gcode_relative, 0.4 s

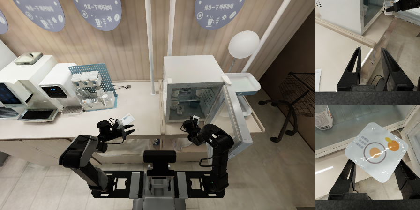R 386 -265 116, 78 -29 -55, -34 -94 0, 56. L 297 167 235, 49 -83 -26, -86 -51 1, 30. Camera -113 -4 965, 64 1 -77, 0 -100 -2

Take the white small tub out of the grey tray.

T1 G91 G1 X22.1 Y-19.6 Z-60.1 A-0.3 B-0.5 C-3.7 S34.1
T2 G91 G1 X0.0 Y0.0 Z0.0 A0.0 B0.0 C0.0 S30.2
